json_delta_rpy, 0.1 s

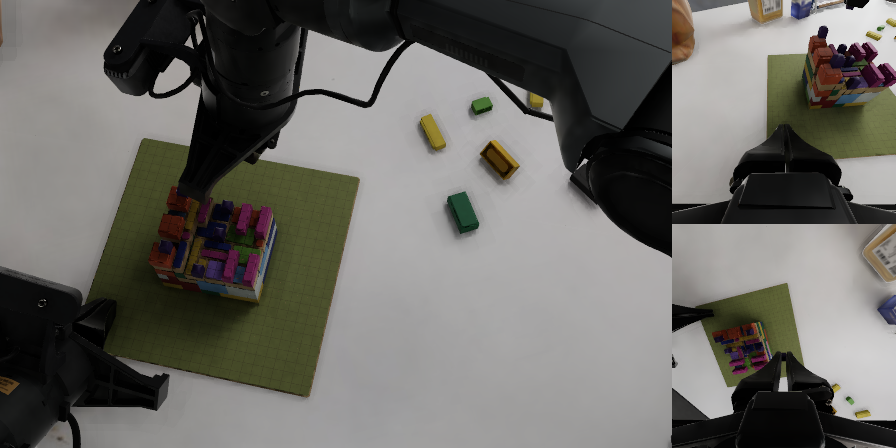R 347 -12 89, 6 11 -99, 75 -66 -3, 6. L 272 132 13, 62 -40 -68, -54 -84 0, 0. Camera 8 -3 688, 39 -9 -92, -27 -96 -2

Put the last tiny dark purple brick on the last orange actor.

{"right": {"position": {"x": -3.4, "y": 7.8, "z": 1.1}, "rotation": {"roll": 0.5, "pitch": 0.0, "yaw": 1.7}, "grip": 0.00}}
